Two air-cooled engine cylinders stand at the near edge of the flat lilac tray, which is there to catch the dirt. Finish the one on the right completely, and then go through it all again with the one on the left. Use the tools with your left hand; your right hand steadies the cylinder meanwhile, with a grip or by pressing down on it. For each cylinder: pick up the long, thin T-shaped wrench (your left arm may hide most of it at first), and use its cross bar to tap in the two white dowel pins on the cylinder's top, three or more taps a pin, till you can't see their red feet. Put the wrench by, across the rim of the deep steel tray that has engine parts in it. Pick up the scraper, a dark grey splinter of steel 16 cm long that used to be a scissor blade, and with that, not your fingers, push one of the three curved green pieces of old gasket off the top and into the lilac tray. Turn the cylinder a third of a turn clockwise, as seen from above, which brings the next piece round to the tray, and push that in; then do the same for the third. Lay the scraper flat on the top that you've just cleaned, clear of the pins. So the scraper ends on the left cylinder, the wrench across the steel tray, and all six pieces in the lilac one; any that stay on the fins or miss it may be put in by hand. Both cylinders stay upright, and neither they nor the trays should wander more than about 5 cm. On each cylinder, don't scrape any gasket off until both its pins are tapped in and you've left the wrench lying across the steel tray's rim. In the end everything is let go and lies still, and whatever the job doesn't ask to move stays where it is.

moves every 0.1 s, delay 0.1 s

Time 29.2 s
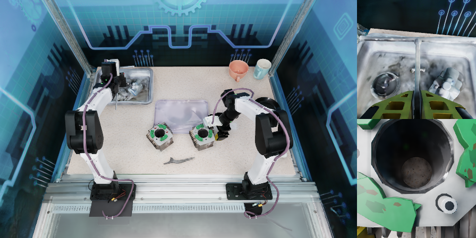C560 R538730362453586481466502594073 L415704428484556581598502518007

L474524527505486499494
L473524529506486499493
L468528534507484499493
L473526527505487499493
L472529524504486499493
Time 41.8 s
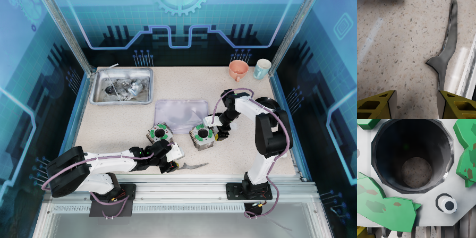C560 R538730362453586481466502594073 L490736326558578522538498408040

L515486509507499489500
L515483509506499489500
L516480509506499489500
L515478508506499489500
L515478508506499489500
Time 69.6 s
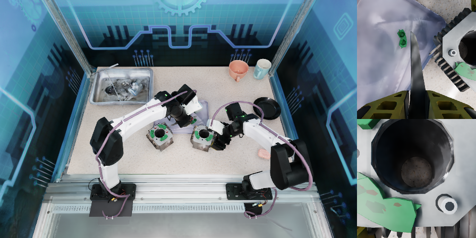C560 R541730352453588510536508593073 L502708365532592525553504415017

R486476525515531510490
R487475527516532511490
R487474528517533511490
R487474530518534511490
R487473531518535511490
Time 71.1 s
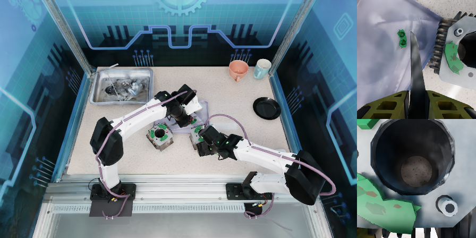C560 R533730343484589543596505526073 L502708365532592525553504415017

R495480528517537507490
R496481527516535506490
R497481527517531505490
R497481527516527504490
R499485523515522503490
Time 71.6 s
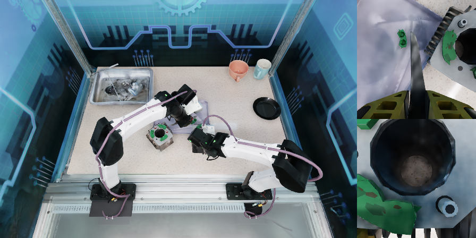C560 R530730343498589546600504497073 L502708365532592525553504415017

R500489520513518502490
R502492516511513500490
R504495513509510499490
R503501505506507498490
R503505499503506497490
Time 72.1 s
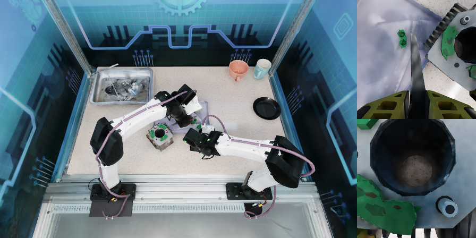C560 R529730343502589546599504488073 L502708365532592525553504415017

R503508494501505496490
R504511492500504496490
R504512490498503496490
R502506495501502498490
R500500501503502500490
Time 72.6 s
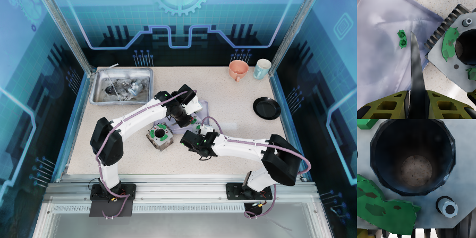C560 R528730342506588547599502483073 L502708365532592525553504415017

R500500501503501500490
R500500501503500499490
R500500501503500499490
R500500501503500499490
R500500501503500499521
R500500501503500499521
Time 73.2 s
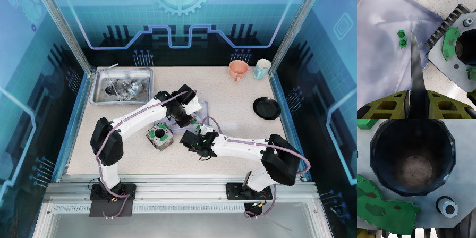C560 R528730342506588547598503483074 L502708365532592525553504415017

R500500501503500499518
R496499505504501502500
R494499506504501504500
R494500505503501504500
R494500504502500504500
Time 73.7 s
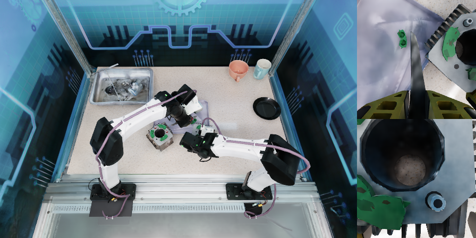C560 R530730341510587548599498483092 L502708365532592525553504415017

R495501503502500503500
R496497498
R497494492501499501500
R497484485
R498474480500498501500
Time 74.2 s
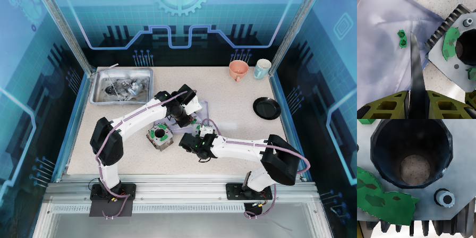C560 R528730341507586550599501484092 L502708365532592525553504415017

R501458480
R502445483
R509451487500494499500
R519464487499487497500
R528480489499480495500
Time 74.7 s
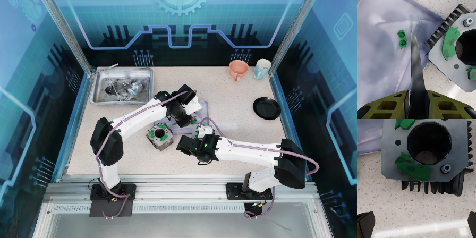C560 R525715336500585552599507489092 L502708365532592525553504415017

R528490490498475494500
R527499492497472493500
R522502495497471494500
R518501498497469496500
R513499500497468499500
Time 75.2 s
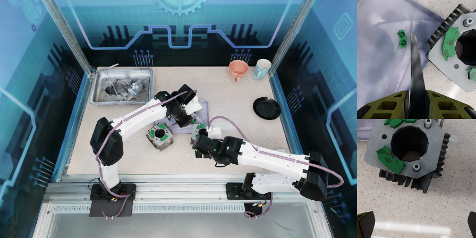C560 R536714334492586551599500516092 L502708365532592525553504415017

R509498502498467501500
R506498502498465502500
R503498503498464502500
R501496504499463503500
R499496505500462504500
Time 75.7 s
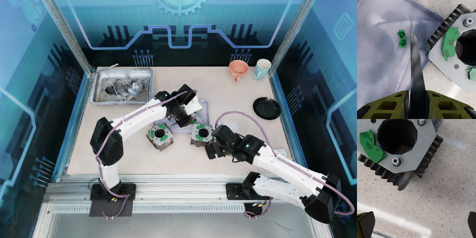C560 R545714337480588543590499544092 L502708365532592525553504415017

R498495506500461505500
R496494507501460506500
R494493508502460506500
R492491510503459507500
R491488512504460508500
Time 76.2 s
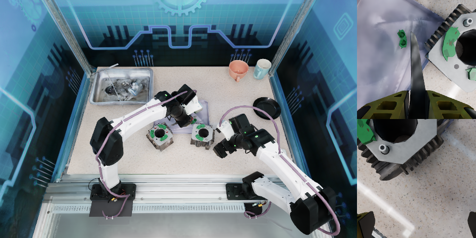C560 R551717341469591529571501571092 L502708365532592525553504415017

R491485514504461509500
R492484514505461509500
R493487512504462509500
R494488511503463509500
R490493509502466509500
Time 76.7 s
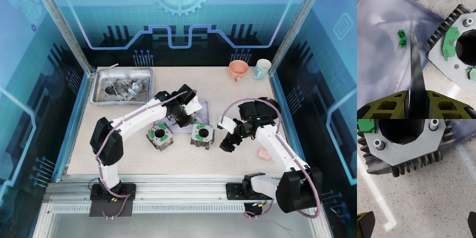C560 R553718350459590516540502591092 L502708365532592525553504415017

R486497508502470509500
R482500502502478509500
R482500499502486509500
R482497500503491509500
R482498501502494509500
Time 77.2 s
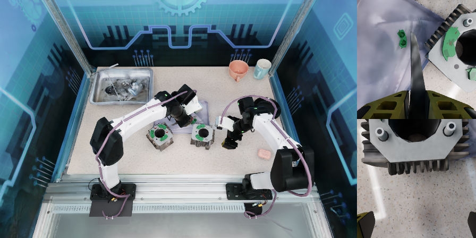C560 R552721353457590506520503598092 L502708365532592525553504415017

R482500499501495509500
R482501498500496509500
R482501499500496509500
R482501499500497509500
R483500499500498509500
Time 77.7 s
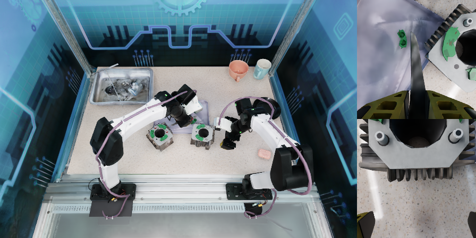C560 R550723353456590506517502599092 L502708365532592525553504415017

R485498498500498509500
R486496499500498508500
R487495498499498508500
R487495498499498508500
R488495497499498508500
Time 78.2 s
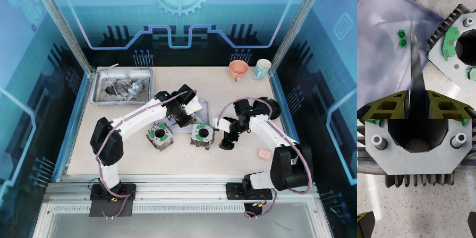C560 R549724354456590506517501599092 L502708365532592525553504415017

R488494497499499508500
R489495497499499508500
R491496497499499506500
R494497498499499505500
R496497499
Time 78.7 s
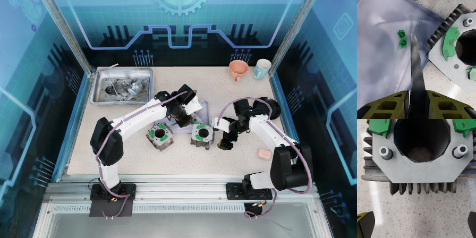C560 R546723353451587505516503599092 L502708365532592525553504415017

R498498500
hold
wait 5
R500502503
R499504506
R496507507
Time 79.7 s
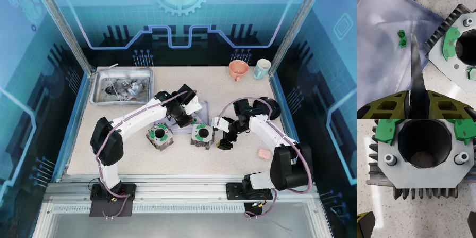C560 R545723353449586504515504599092 L502708365532592525553504415017

R493508509
R491509508
R492510506
R495509504
R496510502
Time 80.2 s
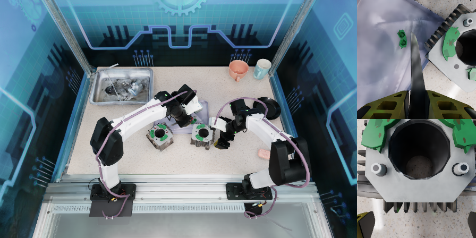C560 R542726355449586504515504599092 L502708365532592525553504415017

R496510502
R495511502
R497509502
R498508502
R498508502
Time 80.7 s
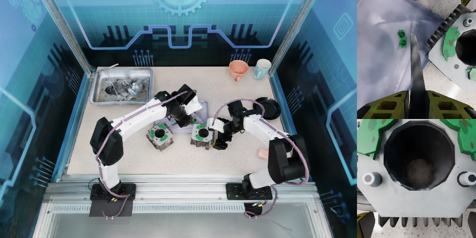C560 R540728356448585504515504599092 L502708365532592525553504415017

R499508501
R500507500
R501506501
R501505500
R501505500
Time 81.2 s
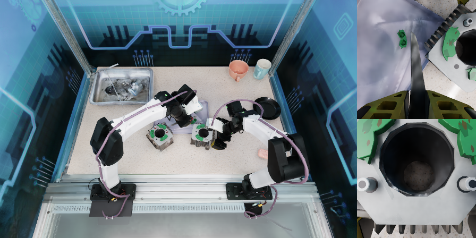C560 R540729356448585505515504599092 L502708365532592525553504415017

R502505500
R502504500
R502503500
R501502500
hold
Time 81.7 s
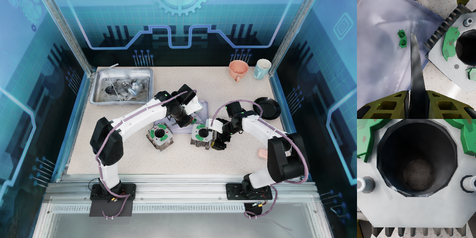C560 R540730356449586505515504599092 L502708365532592525553504415017

hold
hold
hold
R500500500500499500460 L502499493
R500499500500499500460 L503498486
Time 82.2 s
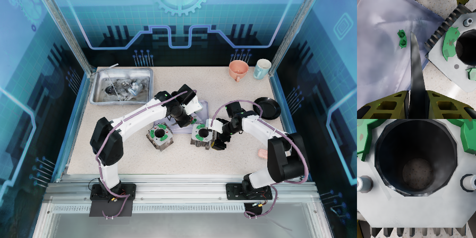C560 R540730356450586505516503599074 L502708365532592525553504415017

R500499500500499500473 L505495475
R500499501501499500482 L508492465
R500499501501499500482 L510484462
R500499501501499500482 L507478465502497498490
L503478474503496497490
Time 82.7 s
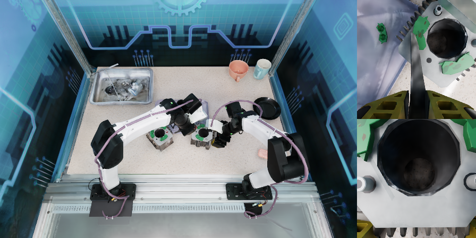C560 R540730355450586504516504599065 L507709354531593522550504413017

L499485479502495499490
L497492483501496500490
L498494485501496500490
L497493489501497500490
L498494493501497499490
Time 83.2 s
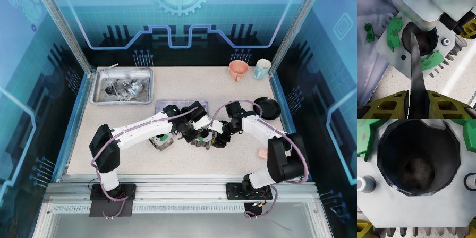C560 R540730355450586504516504599065 L510709347530593523552504415017

L498495496502498499490
L499497496502498499490
L500497497502498498490
L502497498502498498490
L503497499502499498490
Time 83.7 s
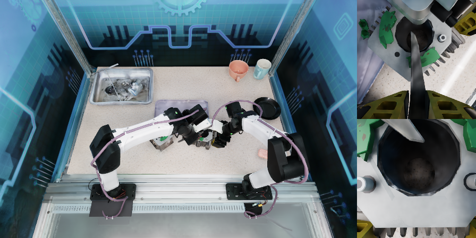C560 R540730355450586504515504599065 L510710346529593523553504415017

L502496499502499498490
L502496499502499498490
L500497499
L500496499
L499496499
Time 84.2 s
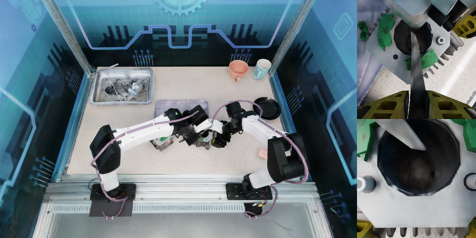C560 R540730355450586505515504599065 L510711346530592523553504415017

L500495499
L499495499
L500494500
L499494500
L499493500
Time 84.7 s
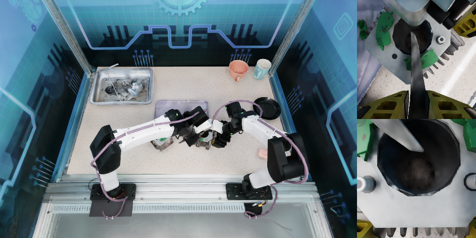C560 R540730355450586505515504599065 L510711345530592524553505416017

L500494500
L500497500
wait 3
L501503501499500502490
L501505502498500503490
L501506505497500505490
L501508507497500506490
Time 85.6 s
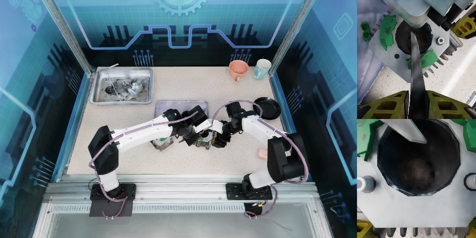C560 R540730355450586505515503599065 L510709346531592525554505416017

L501510507497500506490
L497513506496500507490
L494513507496500507490
L495510509497500506490
L494510510497500505490
